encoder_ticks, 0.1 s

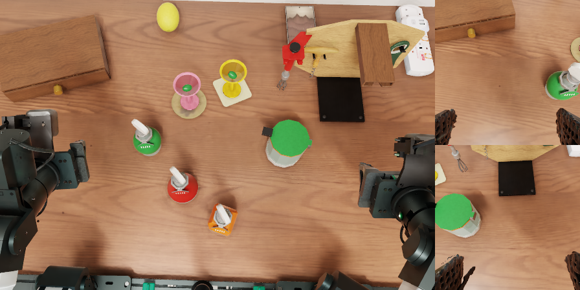R joints -30 46 58 -61 -22 -24, 220 -308 258, 71 1 -71, 2 -100 0, 79. L joints -2 47 51 -50 -4 -5, 250 259 235, 71 7 -71, 9 -100 -1, 80. Camera 47 -26 869, 32 1 -95, 3 -100 0
1708,2577,2704,1354,1802,1779,79,2021,2580,2632,1482,2001,1997,80

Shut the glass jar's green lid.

1708,2577,2704,1354,1802,1779,80,2087,2574,2666,1450,2086,2073,80
